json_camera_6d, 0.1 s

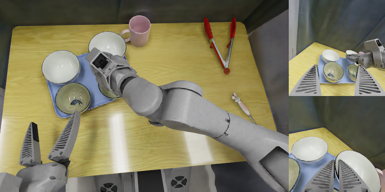R -170 -131 596, -56 -45 70, 64 -77 2, 12. L -230 64 446, -9 -78 62, 95 -26 -19, 119. Camera 640, 7 -29 -96
{"right": {"position": [-0.170, -0.131, 0.596], "rotation": [-0.525, -0.463, -0.714, 0.643, -0.766, 0.025], "gripper": 0.012}, "left": {"position": [-0.230, 0.064, 0.446], "rotation": [-0.307, -0.567, -0.764, 0.948, -0.256, -0.190], "gripper": 0.119}}

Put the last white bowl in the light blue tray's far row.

{"right": {"position": [-0.186, -0.126, 0.615], "rotation": [-0.530, -0.444, -0.723, 0.624, -0.781, 0.023], "gripper": 0.000}, "left": {"position": [-0.230, 0.064, 0.446], "rotation": [-0.307, -0.567, -0.764, 0.948, -0.256, -0.190], "gripper": 0.119}}
